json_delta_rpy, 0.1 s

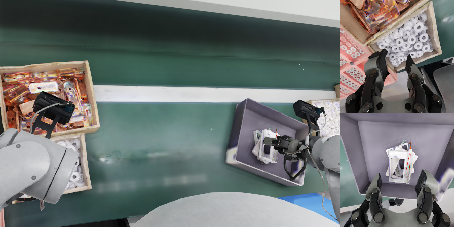R 241 -449 71, 28 -4 -96, -32 -95 -6, 78. L 234 180 103, 15 -7 -99, -42 -91 0, 35. Camera 143 207 840, 23 -39 -89, -10 -92 38

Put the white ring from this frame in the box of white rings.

{"right": {"position": {"x": -0.3, "y": 0.2, "z": 16.5}, "rotation": {"roll": -0.1, "pitch": 0.1, "yaw": 0.0}, "grip": 0.66}, "left": {"position": {"x": 0.8, "y": -0.4, "z": 0.7}, "rotation": {"roll": -0.1, "pitch": -0.1, "yaw": 0.0}, "grip": 0.30}}
